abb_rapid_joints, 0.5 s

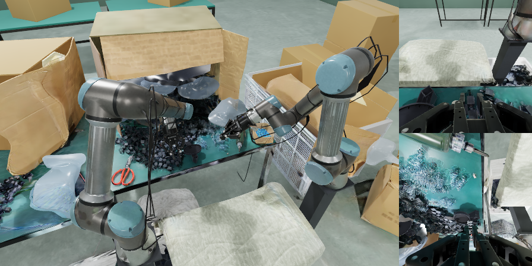R joints 106 -78 142 -185 -47 -52, 346 -48 131, 18 76 -62, -98 18 -6, 10. L joints 51 -58 97 -91 -116 -30, 371 196 50, -70 0 -71, 0 100 0, 27. Camera -512 412 1005, 70 -27 -66, -36 -93 0
T_ROB_R: MoveAbsJ [106.0,-78.3,141.6,-185.2,-46.7,-52.3], vmax, fine, tool0;
T_ROB_R: g_MoveTo 10.0;
T_ROB_L: MoveAbsJ [51.0,-58.4,96.6,-90.6,-116.1,-29.7], vmax, fine, tool0;
T_ROB_L: g_MoveTo 26.7;

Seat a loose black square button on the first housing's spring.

T_ROB_R: MoveAbsJ [107.9,-76.5,140.8,-187.6,-49.1,-49.1], vmax, fine, tool0;
T_ROB_R: g_MoveTo 0.0;
T_ROB_L: MoveAbsJ [51.3,-58.1,96.5,-90.5,-116.5,-29.2], vmax, fine, tool0;
T_ROB_L: g_MoveTo 27.2;
